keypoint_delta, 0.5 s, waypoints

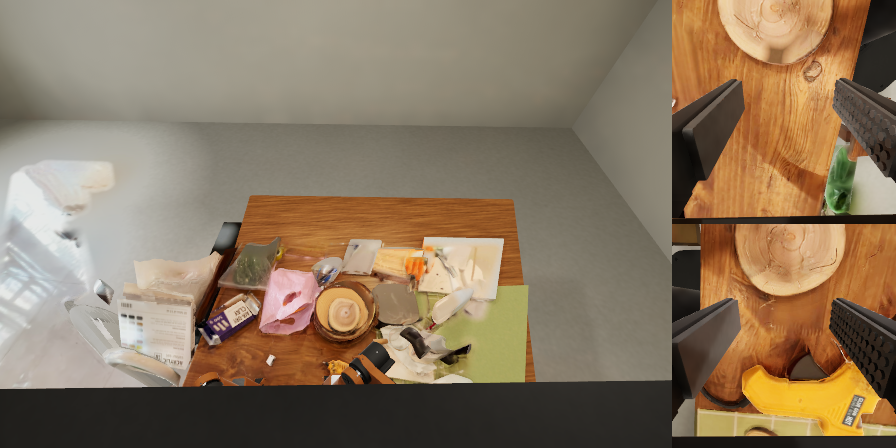R -32 1014 158, -21 98 1, 1 -1 100, 58. L -190 1020 153, 20 98 2, 3 1 -100, 60. Base. Camera 1116, 0 78 62, 100 0 0

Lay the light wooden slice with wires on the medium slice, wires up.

R500585511505501493500502502 L511582511496500492500501501 B500500500
